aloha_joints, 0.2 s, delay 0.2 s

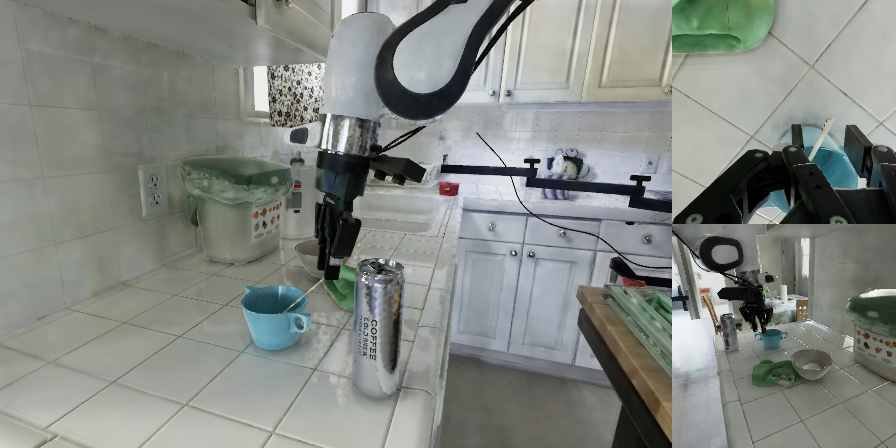R joints 7 16 4 -127 5 150 -30, 572 116 106, 11 8 -99, -59 81 0, 33. Camera 405 607 301, 29 -93 -24, -95 -31 2
[0.120, 0.276, 0.068, -2.214, 0.096, 2.626, -0.530, 0.39]

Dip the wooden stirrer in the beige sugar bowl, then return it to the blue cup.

[0.109, 0.127, 0.068, -2.218, 0.098, 2.483, -0.532, 1.00]
